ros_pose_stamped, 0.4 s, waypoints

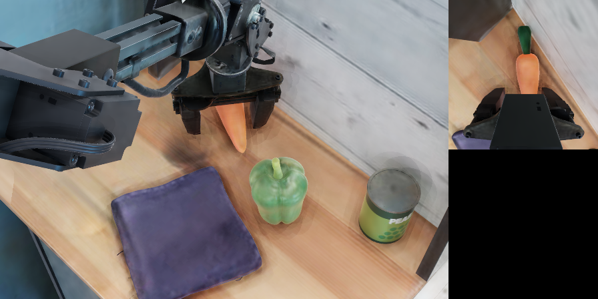R 410 175 21, 7 11 -99, 84 -55 0, 50. Camera 123 -142 549, 40 44 -81, 74 -67 0
pose: {position: {x: 0.4096, y: 0.1751, z: 0.0212}, orientation: {x: -0.878, y: -0.473, z: -0.060, w: 0.032}}
gripper: {position: 0.0502}

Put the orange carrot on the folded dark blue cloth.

pose: {position: {x: 0.4110, y: 0.1766, z: 0.0192}, orientation: {x: -0.878, y: -0.474, z: -0.057, w: 0.031}}
gripper: {position: 0.0000}
